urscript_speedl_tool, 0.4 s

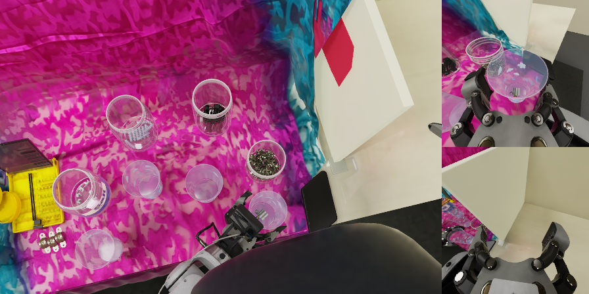R 427 699 265, -58 28 76, 80 2 60, 121. L 106 952 97, 67 24 70, 72 0 -69, 101. Camera 1046, 0 97 25, 100 0 0

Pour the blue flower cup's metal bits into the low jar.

speedl(in_tool([0.000, 0.000, 0.000, 0.00, 0.00, 0.00]), a=5) # right
rq_move(0) # right
speedl(in_tool([0.001, 0.000, 0.001, 0.00, 0.01, -0.01]), a=5) # left
rq_move(97) # left
